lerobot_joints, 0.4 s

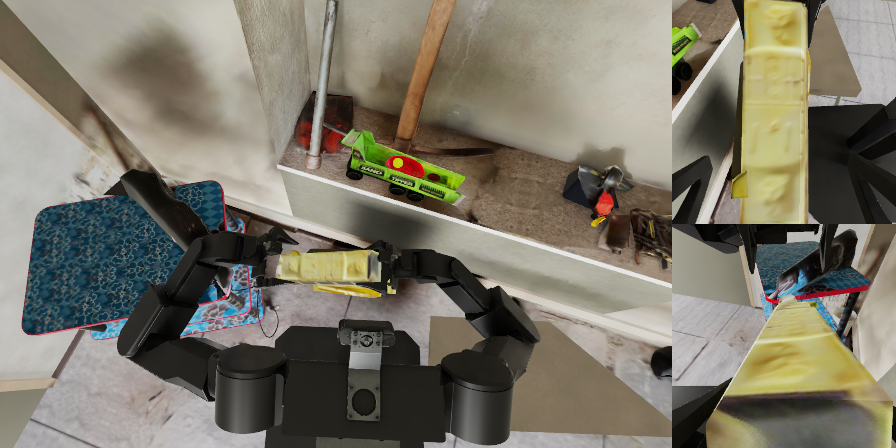R joints -26 34 37 -122 -64 31 52, 280 -11 279, 4 92 -38, 100 -4 1, 82. L joints 23 -54 -19 115 90 -53 -67, 283 167 301, -1 -84 -55, -100 3 -2, 99. Camera 46 52 1170, 37 1 -93, 3 -100 1
{"right_j1.pos": -26.3, "right_j2.pos": 34.2, "right_j3.pos": 37.3, "right_j4.pos": -122.0, "right_j5.pos": -64.2, "right_j6.pos": 31.1, "right_j7.pos": 52.3, "right_grip.pos": 82, "left_j1.pos": 22.6, "left_j2.pos": -54.0, "left_j3.pos": -18.6, "left_j4.pos": 115.5, "left_j5.pos": 89.9, "left_j6.pos": -53.1, "left_j7.pos": -66.9, "left_grip.pos": 99}

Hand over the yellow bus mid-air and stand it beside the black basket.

{"right_j1.pos": -26.4, "right_j2.pos": 34.2, "right_j3.pos": 37.0, "right_j4.pos": -122.0, "right_j5.pos": -64.2, "right_j6.pos": 31.2, "right_j7.pos": 52.2, "right_grip.pos": 41, "left_j1.pos": 22.5, "left_j2.pos": -50.7, "left_j3.pos": -20.3, "left_j4.pos": 114.8, "left_j5.pos": 86.2, "left_j6.pos": -52.9, "left_j7.pos": -66.4, "left_grip.pos": 99}
